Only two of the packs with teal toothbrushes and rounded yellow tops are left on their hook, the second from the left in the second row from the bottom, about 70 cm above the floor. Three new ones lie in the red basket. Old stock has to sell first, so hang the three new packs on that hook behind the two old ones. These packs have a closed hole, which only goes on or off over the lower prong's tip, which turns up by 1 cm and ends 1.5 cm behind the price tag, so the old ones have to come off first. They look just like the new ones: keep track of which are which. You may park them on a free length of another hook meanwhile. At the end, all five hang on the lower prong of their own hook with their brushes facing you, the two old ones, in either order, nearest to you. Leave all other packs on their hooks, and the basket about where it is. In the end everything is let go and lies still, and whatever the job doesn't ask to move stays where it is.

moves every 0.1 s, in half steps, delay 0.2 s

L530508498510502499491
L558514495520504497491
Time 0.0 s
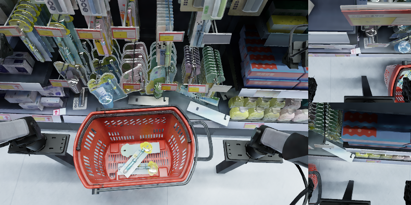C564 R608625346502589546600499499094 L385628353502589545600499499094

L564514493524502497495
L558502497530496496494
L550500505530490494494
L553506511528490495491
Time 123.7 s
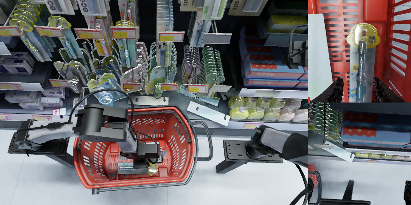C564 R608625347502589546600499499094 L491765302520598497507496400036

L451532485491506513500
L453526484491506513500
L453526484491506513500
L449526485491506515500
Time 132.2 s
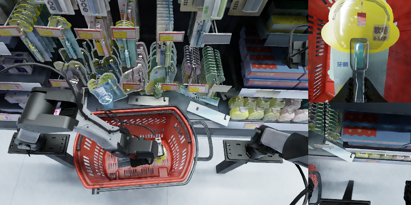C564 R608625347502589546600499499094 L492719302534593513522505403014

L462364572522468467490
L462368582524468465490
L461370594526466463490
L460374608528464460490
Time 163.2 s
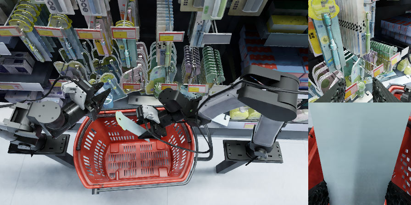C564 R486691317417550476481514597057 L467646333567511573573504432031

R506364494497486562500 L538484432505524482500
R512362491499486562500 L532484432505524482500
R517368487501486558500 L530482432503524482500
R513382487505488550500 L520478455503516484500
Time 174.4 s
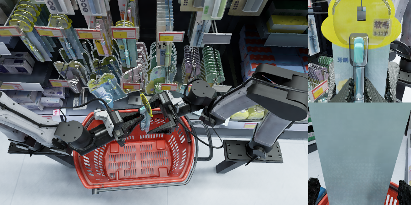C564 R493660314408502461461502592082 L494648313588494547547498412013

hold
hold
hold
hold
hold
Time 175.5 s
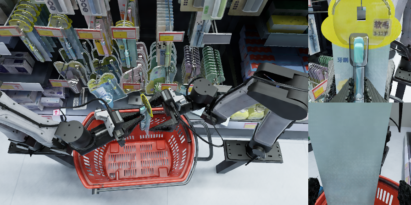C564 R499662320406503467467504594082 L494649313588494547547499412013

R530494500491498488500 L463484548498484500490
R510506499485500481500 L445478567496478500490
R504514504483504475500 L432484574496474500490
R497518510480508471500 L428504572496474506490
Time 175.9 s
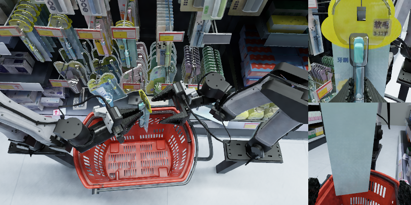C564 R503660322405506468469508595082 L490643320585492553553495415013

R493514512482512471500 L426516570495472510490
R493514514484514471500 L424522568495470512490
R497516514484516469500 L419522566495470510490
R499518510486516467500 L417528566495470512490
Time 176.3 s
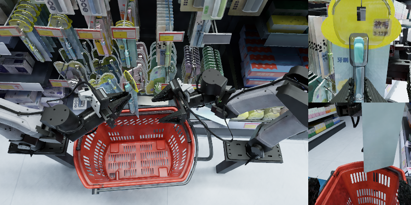C564 R502661325405514472475518595082 L481640329578492561561493421013

R504518504488514467500 L413534563495468512490
R510518501490514466500 L413536559495468510490
R514520499490514466500 L411540555495468512490
R520520497492512466500 L409542553493468512490
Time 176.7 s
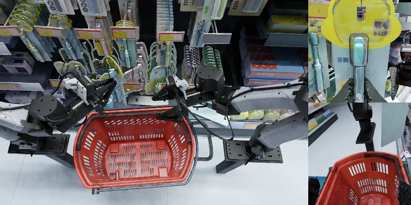C564 R502663326406526478486529595082 L469639339569493572571491430013

R526516495492512466500 L406544549493468510490
R528514493494512466500 L408548547493468510490
R535512488496510466500 L408558543493466512490
R539514484496508464500 L408560539493466512490
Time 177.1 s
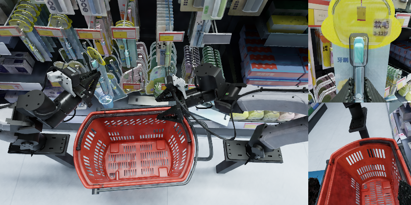C564 R505665327410540484499535593082 L456640347558494581580488442013

R545514484496508464500 L408560537493466512490
R551512479496508464500 L406562533491464513490
R557512477498506464500 L408568531491464513490
R561510477498506464500 L409572527491464513490
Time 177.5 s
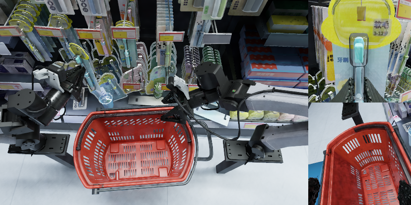C564 R510666325416553488511538592082 L442643352544495589588485455013

R575510472498506460500 L420570530489462519490
R582510470500506458500 L432558532487464523490
R579508470500504462500 L449546527487468523490
R571508472500500466500 L465532524489474521490
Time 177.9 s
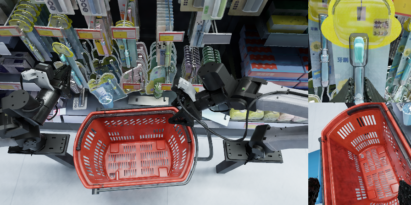C564 R519667323426567491522537590082 L429648357529499596595486471013

R563508475500500470500 L479516521491480519490
R555506477501498476500 L483504521493482516490
R547500479501498482500 L485490517497486510490
R539498482501496486500 L487488513498488506490
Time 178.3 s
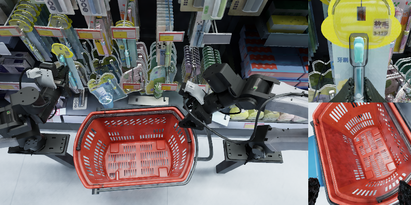C564 R528668320437577492530534589082 L426653360519508598598496481013

R533496484501496488500 L489490511498488506490
R529494484501494490500 L491492511498490506490
R529492484502494492500 L491492511498490506490
R527490485504494492500 L489490511498488506490
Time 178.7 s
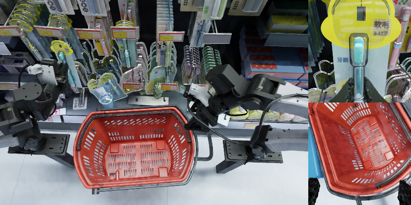C564 R532668319442581492533532589082 L426653362516510598599498484013

R523490487504494494500 L490490509498490504490
R517492489504494496500 L490492505500492504490
R511492489502494498500 L488494503502492502490
R509492489502494500500 L490494503502492502490
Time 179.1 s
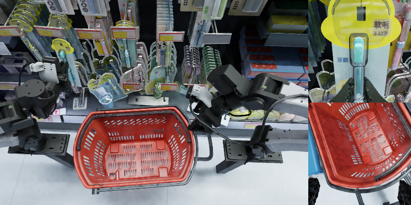C564 R535668318445583493535531589082 L425652363514511598599500486013

R507492490502494500500 L490494503502494502490
R506490492502494502500 L490494503502494502490
R506490492502494502500 L490492503502494502490
R506490492502494502500 L490494501502494502490
R506490492502494502500 L492494500502494502490
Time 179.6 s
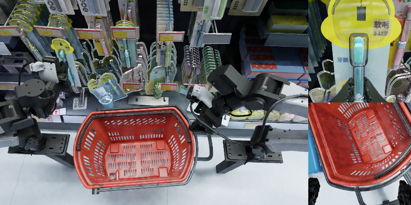C564 R535668318445583492535531589082 L425652363513512598599500486013

R505490490502494502500 L492494500502494502490
R506492492 L492494500502494502490
R502494494 L492494500502494502490
R502496494 L492494500502494502490
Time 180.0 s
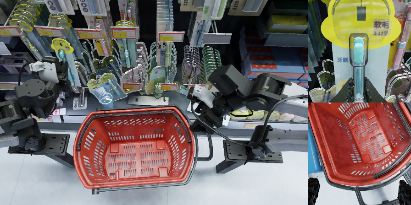C564 R536667317445583493534530589082 L425652363513512598599500486013

R500496496 L492494502502494502490
R500498496 L494494502
R500496496 L496494500
R500498496 L498494500
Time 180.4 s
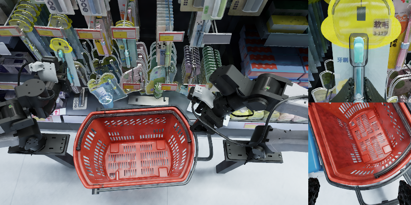C564 R536667317445583493534530589082 L424652363511511599599501489013

R500498496 L498494500
R500496496 L500494500
R500498496 L500494500
R500498496 L500494500
R500498496 L500494500
R500498496 L500494500
R500498496 L500494500
R500496496 L500494500
R500498496 L502488502
R500498496 L504484504500500498490
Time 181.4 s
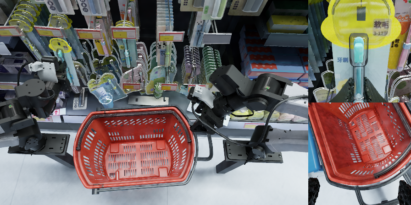C564 R536667317445583493533530589082 L424652364510511599599501490013

R500498496 L502476506502498498490
L500474508502496498490
L499472510502496496490
L495466510502494496490
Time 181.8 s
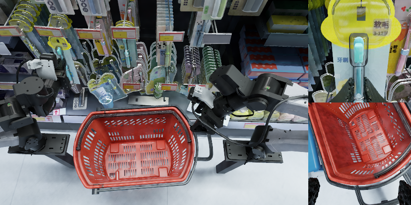C564 R536667317445583492533530590082 L424648364510510599599499490013

L493470512502494496490
L495476512502494498490
L495492510
L498500506
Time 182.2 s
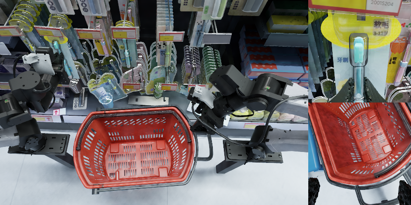C564 R536667317445583492533530590082 L424643366507508599600496493013

hold
hold
hold
hold
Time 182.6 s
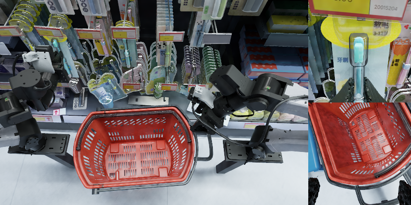C564 R536667317445583492533530590082 L423643366506508599600497494013

L500498502
L500496504500498500490
L500496504
L498494506500498500490
L498494506500496500490
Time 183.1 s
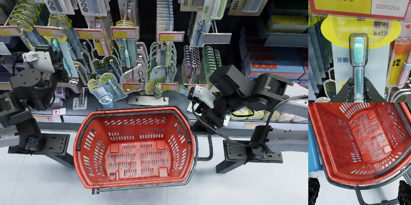C564 R536667317445583492533530590082 L423643367505509599600498495013

L498494508
L500496508498498502490
L498496508498496502490
L500496508
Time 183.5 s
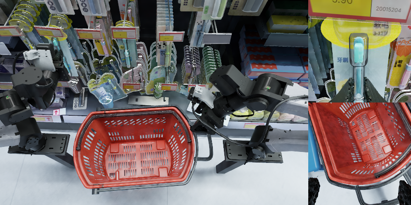C564 R536667317445583492533530590082 L423643368503509600600499497013

L501502510498496504490
L498504506
hold
L500494502
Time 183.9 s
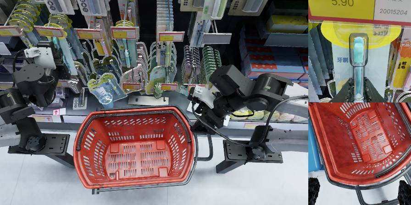C564 R536667317445583492532530590082 L423643369501511599600501499013

L498492500
L498492500
L498492500
L498492500
L498492500
L498494500
L498496500
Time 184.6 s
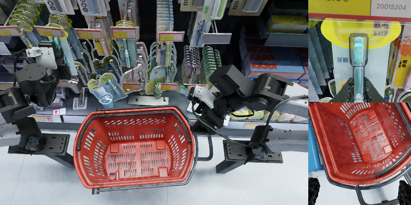C564 R536667317445583492532530590082 L423643369501511599600501499013

hold
L498504508504500498490
L499510516508500498490
L501518522510502497490
L505520524514504495490
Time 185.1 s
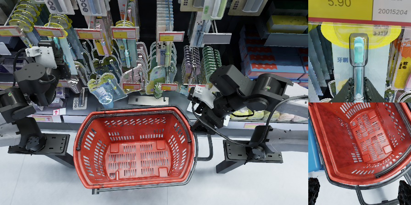C564 R536667317445583492532530590082 L422643370500510599600502500013

L505518526516504495490
L506520530516506495490
L506520534516506497490
L506518536518506497490
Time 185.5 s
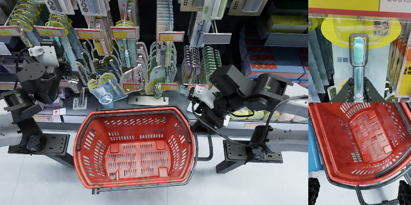C564 R536667317445583492532530590082 L422645375500504600600501500013

L508514532520508495490
L507512528520508495490
L507516516514510497490
L506514504508510500490
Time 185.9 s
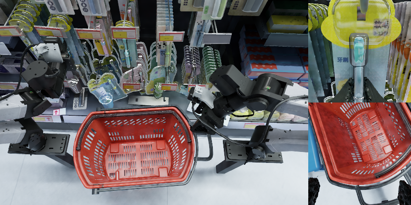C564 R536667317445583492532530590082 L422646382499496600600500501013

L506516496504508500520
L506516492500508500520
L504522492498506502516
L504528492496506504500
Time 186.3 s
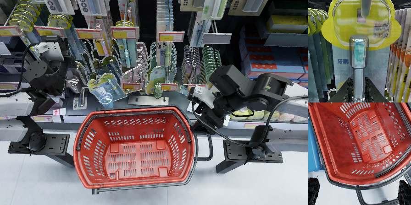C564 R536667317445583492532530590082 L423645384499491600600498501032

L504528492496506504500
L504530494494506504500
L504536466488506507500
L503540440484506507500
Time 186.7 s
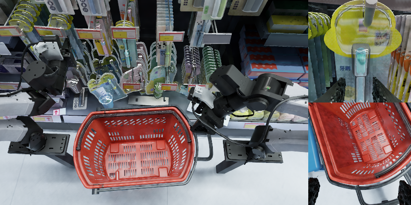C564 R536667317445583492532530590082 L423644384499489599600497500032

L506540420480508507500
L508552419475504511500
L535566446473502517500
L561572471473502521500
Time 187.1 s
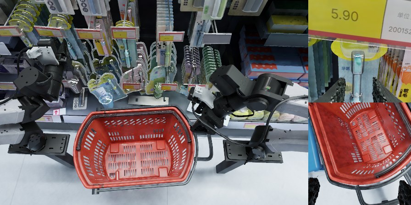C564 R536667317445583492532530590082 L424638373503487599600491496032

L567560488479500521500
L571534486489500511500
L573512480498502500500
L575502476502504494500
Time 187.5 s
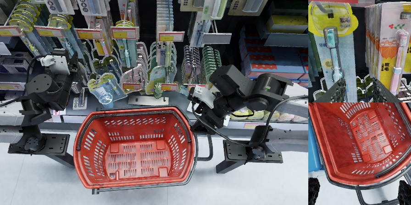C564 R536667317445583492532530590082 L435647369507499600600503494032

L577500478504506494500
L579496482504506494500
L579496482506508496500
L583494486506510496505
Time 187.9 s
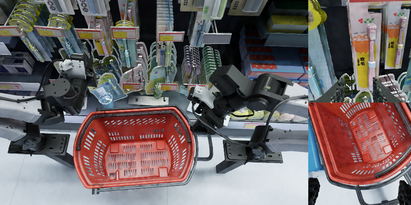C564 R536667317445583492532530590082 L448648367510498599599502490032

L585496487506512498505
L588494491506514500500
L592502491508516502500
L596510491508518506500
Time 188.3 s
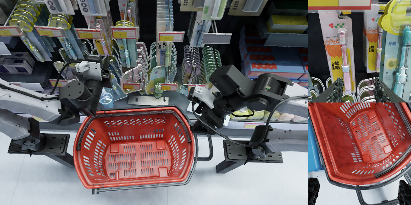C564 R536667317445583492532530590082 L461646366513495599599500487036

L588516489508518508500
L566510504506512506500
L549506519506506504500
L534506530504502502500
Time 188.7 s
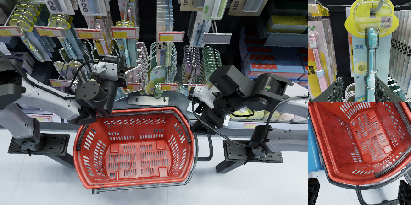C564 R536667317445583492532530590082 L473646367515492598599500485036

L524512535502500506500
L516516531500500506500
L519516517500504508500
L521520513501506510500
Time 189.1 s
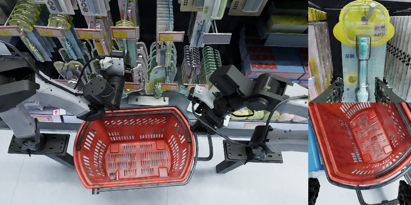C564 R536667317445583492532530590082 L475645372510490599599497490036

L519522513501506510500
L517522515501504510500
L517520517501504510500
L519520515501506510500
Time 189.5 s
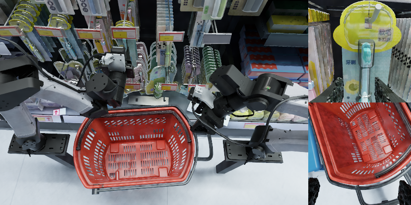C564 R536667317445583492532530590082 L475644376507489599600496493036

L519520515499506510500
L519522509499508510500
L520524505499508510500
L522528501499510512500
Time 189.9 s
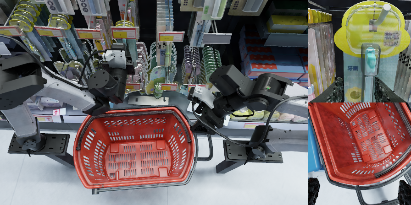C564 R536667317445583492532530590082 L474644378504488599600495495036

L522528499499510512500
L522526499499510512500
L520524499499510510500
L520524499499510510500
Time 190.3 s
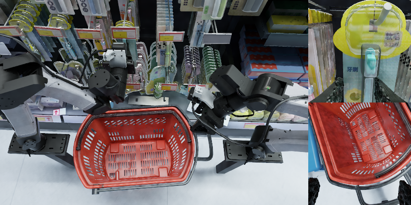C564 R536667317445583492532530590082 L474644378504489599600496495036

L520524499499510512500
L520524499499510510500
L520524499499510510500
L520524499499510510500
L520524499499510512500
L520524499499510512500
L518522499499510510500
L516520499499508510500
L514520499499508510500
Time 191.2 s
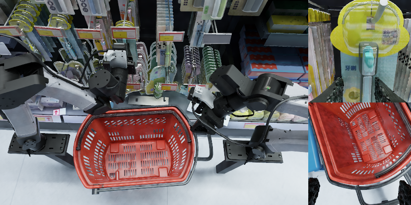C564 R536667317445583492532530590082 L475645378506489599600496494036

L514520499499506510500
L514520499499506510500
L514520499499506510500
L514518499498506508500
L512516499498506508500
L512514497498506508500
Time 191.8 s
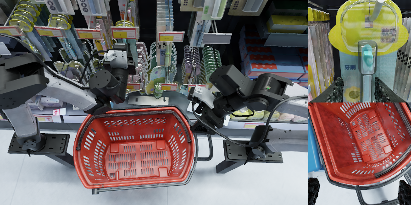C564 R536667317445583492532530590082 L475645378506489599600497493036

L510514497498506508500
L510514497498506506500
L510514497498506506500
L510514497498506506500
L510514497498506508500
L508514498498506508500
L508514498498504508500
L508514498498504506500
L508514498498504506500
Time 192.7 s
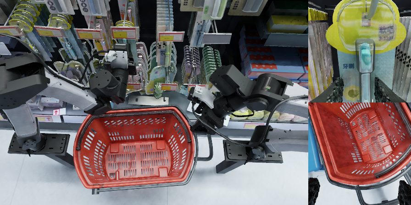C564 R536667317445583492532530590082 L476645378507489599600497493036

L508514498498504506500
L508514498498504506500
L508514498498504506500
L508514500498504506500
L506512498498504506500
L504510498498504506500
L502508498
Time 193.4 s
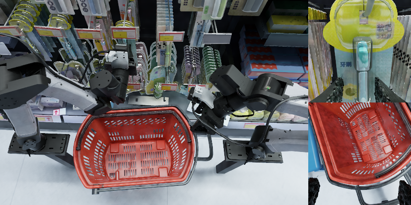C564 R536667317445583492532530590082 L476646378508489599600498492036

L502508498
L500508498
L500506498
L498506498
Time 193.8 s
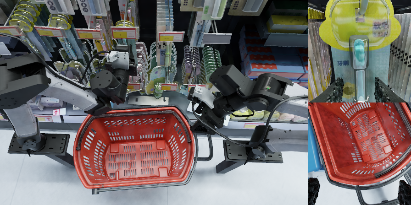C564 R536667317445583492532530590082 L477646378509489599600500491036

L498506498
L498506498
L498506498
L498506498
L498506498
L498504498
L496504498
L496504498
L496502498
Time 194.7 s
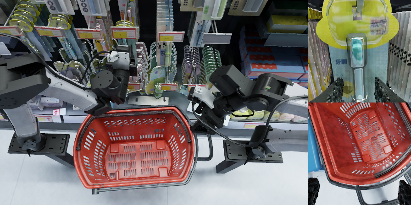C564 R536667317445583492532530590082 L477647378510489599600501490036

L496502498
L496502498
L496502498
L496502498
L496502498500500498464
L496500498500500498464
L498498500500500498485
L498498500500498498487
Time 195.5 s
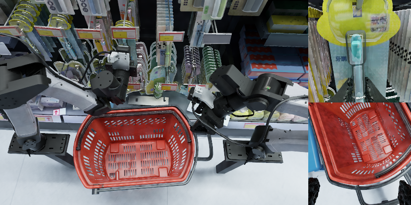C564 R536667317445583492532530590082 L477647378510490599600501490014

L498498500500498498487
L498498500500498498487
L495494486494500498490
L491490474488502501490
L488488469484502501490
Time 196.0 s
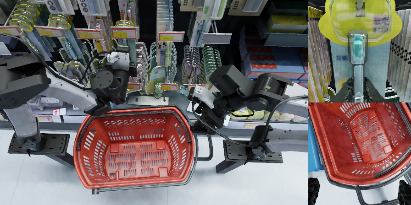C564 R536667317445583492532530590082 L477647378510490599600501490014

L486484467484500501490
L488486471486498501490
L487492475488496503490
L487488475488496501490
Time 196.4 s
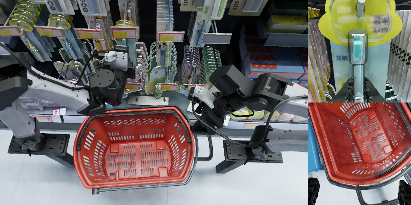C564 R536667317445583492532530590082 L477645374514497599599502486014

L487482475490496499490
L489478481494496496490
L491476482496494494490
L493478480496494494490
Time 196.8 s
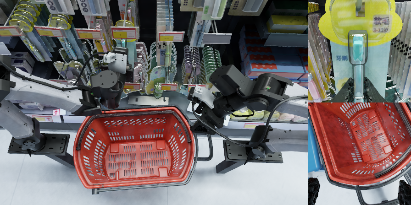C564 R536667317445583492532530590082 L476646370515503599599503485014

L493478480498494494490
L493480478500494496490
L493482476500494498490
L493484478500494498490
